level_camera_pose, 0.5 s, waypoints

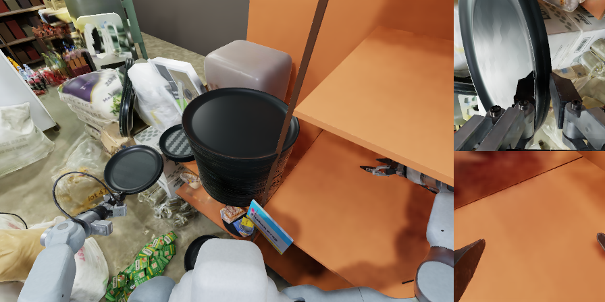R 617 700 567, -37 59 72, 90 5 42, 101. L -432 793 469, 14 51 85, -8 86 -50, 13. Camera 1305, 1 74 67, 100 -1 0
R654675392463559572590505542101 L392698367514551585492586450013

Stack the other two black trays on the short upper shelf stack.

L399688380516552584490586449000
